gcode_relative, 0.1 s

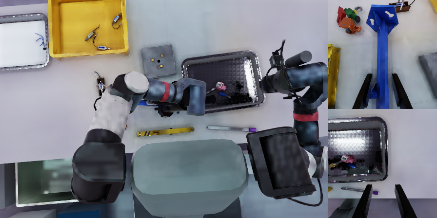R 237 -385 150, 8 -1 -100, 2 -100 2, 45. L 218 65 30, 7 58 -81, 99 -12 0, 39. Camera 64 52 1138, 11 -1 -99, -8 -100 0

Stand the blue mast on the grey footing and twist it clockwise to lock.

T2 G91 G1 X-0.1 Y0.3 Z-0.7 A-0.1 B0.1 C0.0 S0.0
